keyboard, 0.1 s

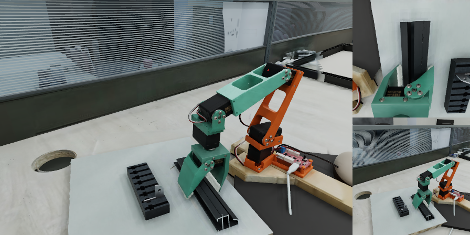R 42 271 324, -2 100 2, -94 -1 -35, 41. Camera 298, 0 42 91, 100 1 0

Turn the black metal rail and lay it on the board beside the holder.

> a1 r5 x41
